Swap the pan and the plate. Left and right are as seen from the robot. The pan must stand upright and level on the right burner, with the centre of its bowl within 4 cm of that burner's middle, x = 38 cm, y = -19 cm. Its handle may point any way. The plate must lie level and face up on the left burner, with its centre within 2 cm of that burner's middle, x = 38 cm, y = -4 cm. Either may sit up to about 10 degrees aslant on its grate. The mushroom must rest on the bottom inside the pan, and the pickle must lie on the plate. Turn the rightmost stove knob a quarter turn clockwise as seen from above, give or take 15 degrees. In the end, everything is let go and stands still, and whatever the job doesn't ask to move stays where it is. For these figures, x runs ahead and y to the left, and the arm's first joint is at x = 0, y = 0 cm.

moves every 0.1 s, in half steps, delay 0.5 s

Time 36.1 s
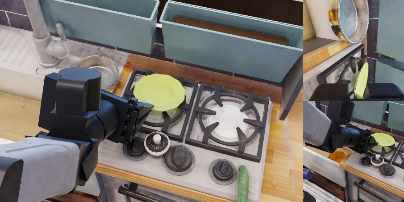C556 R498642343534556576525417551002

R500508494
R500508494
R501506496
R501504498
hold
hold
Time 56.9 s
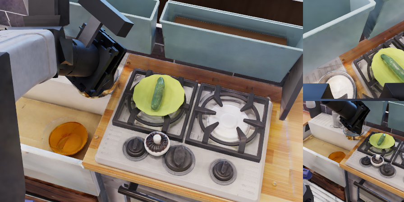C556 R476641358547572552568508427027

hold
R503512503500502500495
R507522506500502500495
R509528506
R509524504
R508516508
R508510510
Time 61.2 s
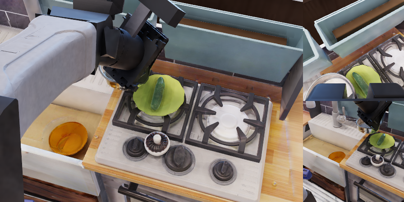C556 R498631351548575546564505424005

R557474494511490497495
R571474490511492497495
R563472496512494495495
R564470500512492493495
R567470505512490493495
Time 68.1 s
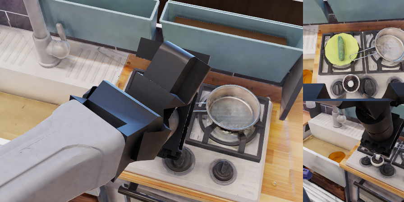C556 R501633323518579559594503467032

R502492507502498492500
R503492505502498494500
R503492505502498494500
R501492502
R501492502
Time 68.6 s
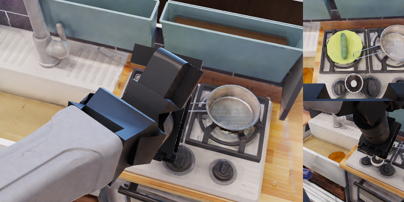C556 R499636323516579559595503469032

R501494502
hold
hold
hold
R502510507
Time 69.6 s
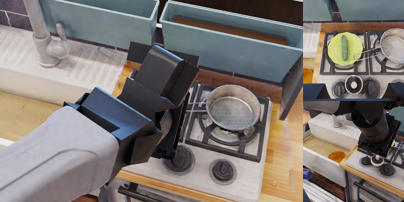C556 R500635323518578560595501470032

R503524511
R501524511
R500522508
R499518504
R498514499499504504500
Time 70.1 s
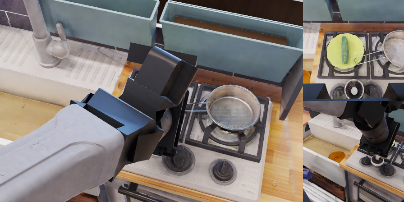C556 R500638326518578560596500472032

R497514497498504506500
R495514497498504506500
R495512497498504506500
R495512497498504506500
R497508497
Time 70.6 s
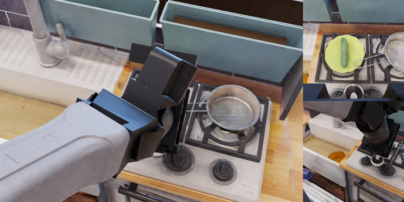C556 R501640328518577561596499472032

R499504498
hold
hold
hold
R500500500500500500475
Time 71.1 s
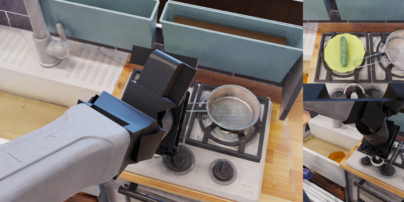C556 R501641328518578560596501471032

R500500500500500500475
R500500500500500500488
hold
hold
hold
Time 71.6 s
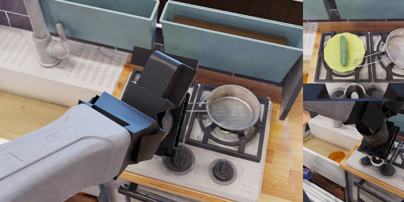C556 R500642328518578560595501470019

R503488503500500500504
R504478507
R506442510
R505406514
R527390522
R546394522
R561436520
R568478516491498504500
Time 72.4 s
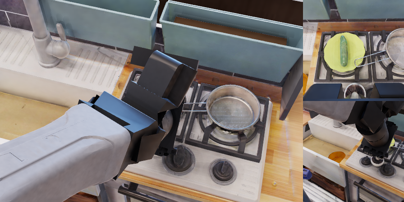C556 R500640328518578560595501470011

R567502513490494506500
R545502510493492504500
R551488518498490501500
R559482526500490500500
R570482531500492500500
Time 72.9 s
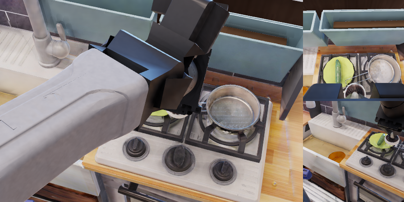C556 R512622336522575562594500467011

R559486526500492500500
R537502516500492500500
R520514509500492500500
R517520507500494500500
R520520509502494499500
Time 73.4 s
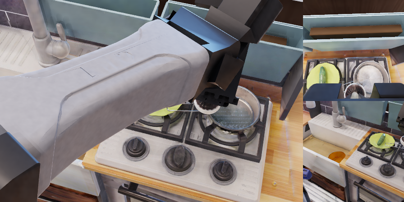C556 R525624340520578559595501467011

R520516509502494499500
R518512509503494497500
R516512508502494499500
R516512508503496497500
R516512508
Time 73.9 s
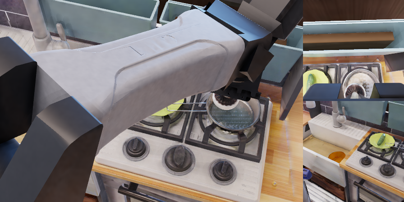C556 R530627342518579559595502468011

R513510505
R510508503
R508506502
R506504500
R504504499
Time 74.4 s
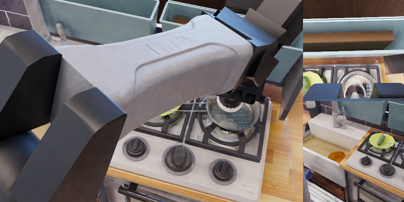C556 R533630343518579559595501469011

R504502499
R504504499
R504504501
hold
hold
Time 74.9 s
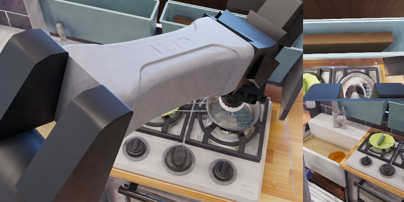C556 R533630343519578559595501469011

hold
R500496500
hold
hold
hold
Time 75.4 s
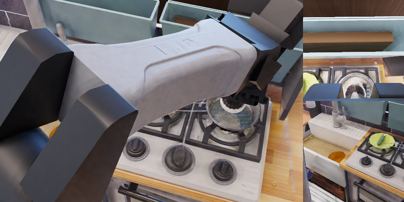C556 R534631343518578560595501470011

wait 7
R502506499
R502512499
R503518497
R501522496
R501524496
R503524497
R501522498
R500516500
R499514502
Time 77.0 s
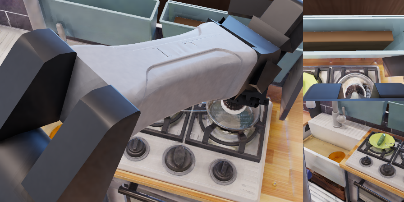C556 R534632343518578560595501470011

R499512502
R498512499
R498512499
R498514499
R498512499
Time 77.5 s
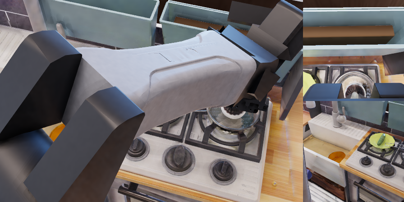C556 R535634342519577560595500469011

R498508499
hold
hold
hold
R500498500500500500518
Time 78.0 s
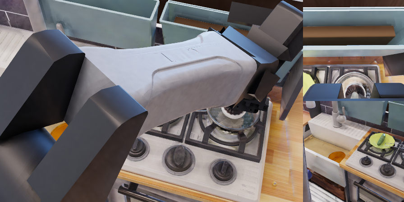C556 R535635342518578560595501470011

R500498500500500500518
R500498500500500500513
hold
hold
hold
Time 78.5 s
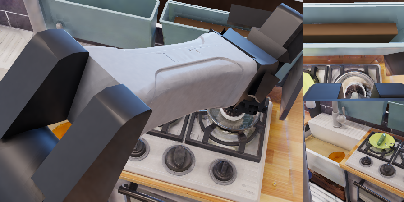C556 R534636342518578560595501470014

hold
R501488502
R503478503
R500454494491500504500
R496432484482502506500
R491440464471506509500
R480468441462508513500
R469508413449510520500
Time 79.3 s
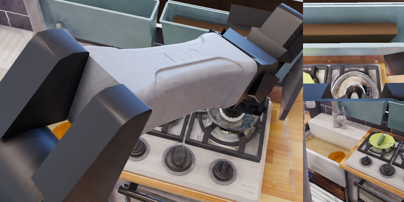C556 R534636342518578560595501470027

R462530399443510522500
R464534393439510521500
R469526390439510519500
R476518394440510517500
R482512404445510514500
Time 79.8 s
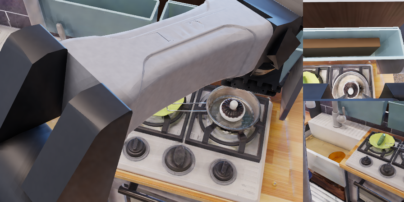C556 R535624339518584551595500468027

R486508426456508511500
R489514446469504506500
R495518464479504503500
R500522475485502500500
R500528477487502501500
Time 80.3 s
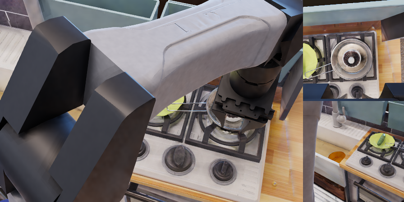C556 R530630324507598520593501463027

R499528481489502501500
R504526486492502498500
R507522489495502497500
R507522489495502497500
R507520489495502497500
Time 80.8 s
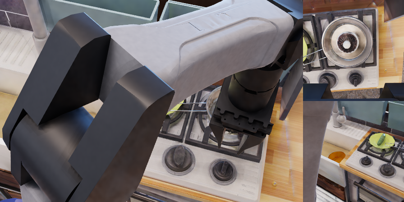C556 R529633318504600508593500462027

R508514492495502497500
R508510494495502497500
R508506494
R506504493
R506504493
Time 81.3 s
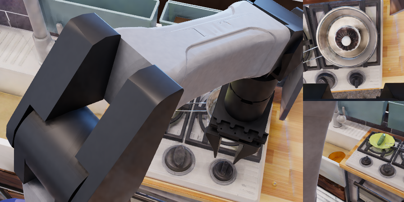C556 R528637316503600506592499462027

R506504493
R503504495
R501504496
R501502496
hold
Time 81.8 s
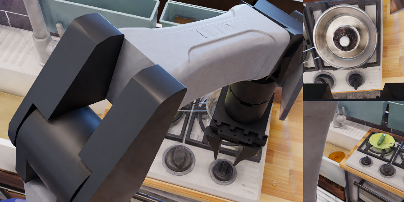C556 R528637316504600505592499462027

hold
hold
hold
R499512502499500502495
R499520502499500502495
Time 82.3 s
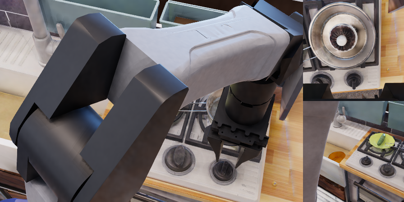C556 R529638316505600503592497462027

R499526502
R499524504
R502518507
R504516507
R504516507
R502516507
R502510507
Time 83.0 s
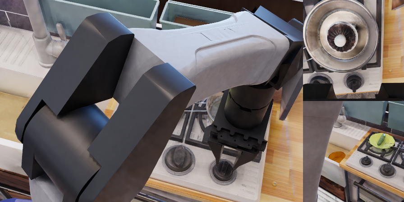C556 R528642315503600502592498462023

R502504507
R501500504
R501500504
hold
hold
